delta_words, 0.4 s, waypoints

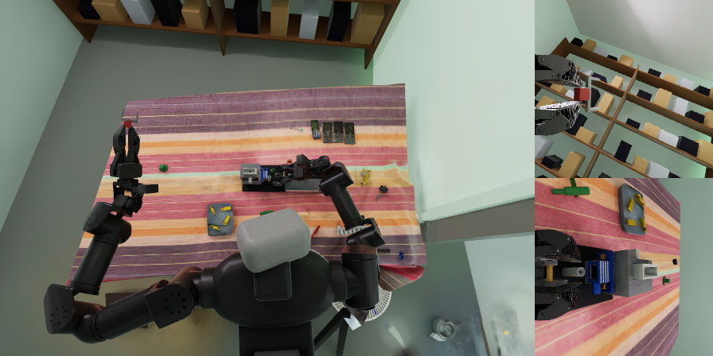R 19 1192 382, -85 53 1, 2 0 100, 29. L -474 758 408, 7 -38 92, 42 85 32, 20. Camera 1286, -1 96 30, 100 2 0

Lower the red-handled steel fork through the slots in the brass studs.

R right 0 close 1 L right 116 up 10 away 27 cw 16 tipleft 19 close 20
